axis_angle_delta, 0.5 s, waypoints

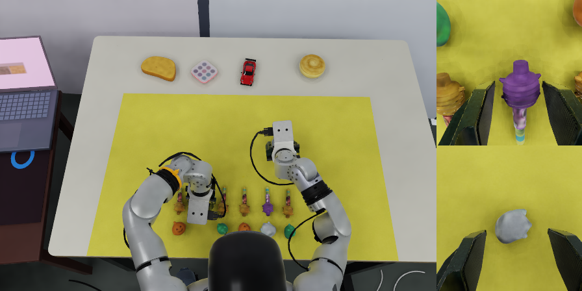R 426 -146 60, 72 -9 -69, 1 -99 14, 55. L 251 83 21, -23 2 -97, 12 99 0, 39. Camera -10 42 972, 43 -1 -90, -2 -100 0

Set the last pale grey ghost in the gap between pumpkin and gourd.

right position: 0.6 -0.1 -1.0; rotation: 0.62 -0.42 0.67 0.4; gripper: 5.5
left position: 0.4 0.0 1.1; rotation: -0.24 -0.52 0.82 2.2; gripper: 4.2
